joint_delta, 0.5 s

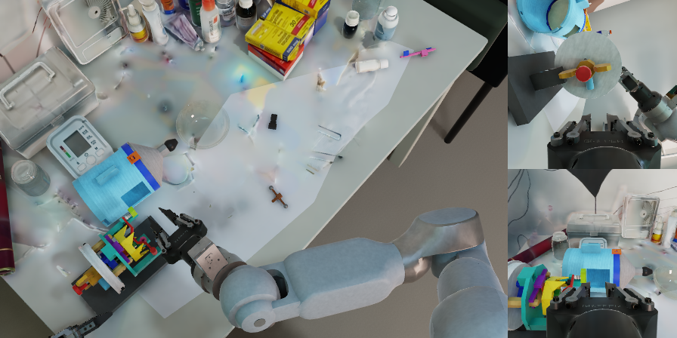R joints -42 61 -37 115 61 -21 67, 502 -21 149, 86 12 -50, 14 -99 0, 23. L joints 5 -38 91 -60 -108 22 80, 404 155 122, -4 -99 -11, -26 -10 96, 25. Camera 126 24 1280, 28 -21 -94, -59 -81 0

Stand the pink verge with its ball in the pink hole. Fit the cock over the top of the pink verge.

R442318577530520547382500 L345476521421748467467501
